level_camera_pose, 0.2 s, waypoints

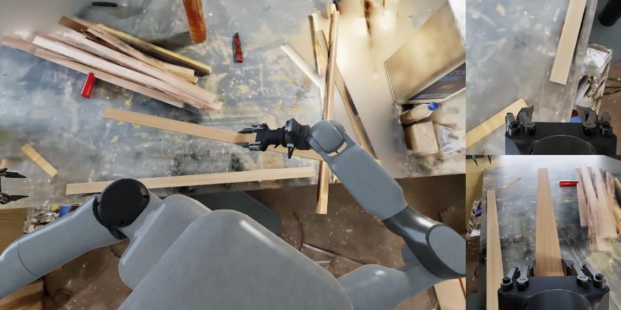R 22 791 271, -80 57 17, 20 0 98, 43. L -732 811 98, 20 98 7, 33 0 -94, 72. Camera 972, 0 97 25, 100 0 0
R506698318420557517520500598043 L317703274520598507533500406072

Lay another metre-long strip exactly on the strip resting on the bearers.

R502700316419557514517500598000
